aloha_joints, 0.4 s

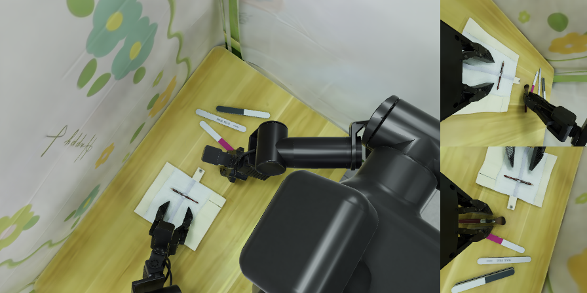R joints 10 -14 34 -96 -29 55 -26, 223 -69 20, 26 9 -96, 35 -94 0, 32. L joints 4 30 -30 -64 -7 -14 -35, 260 136 18, 24 -65 -72, -94 -35 0, 60. Camera 207 1 1316, 5 -8 -100, -80 -60 1
[0.074, 0.516, -0.531, -1.110, -0.126, -0.239, -0.607, 0.59, 0.171, -0.238, 0.598, -1.678, -0.498, 0.965, -0.448, 0.31]

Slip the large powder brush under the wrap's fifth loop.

[0.074, 0.516, -0.531, -1.110, -0.126, -0.239, -0.607, 0.58, 0.170, -0.240, 0.600, -1.674, -0.498, 0.960, -0.447, 0.00]
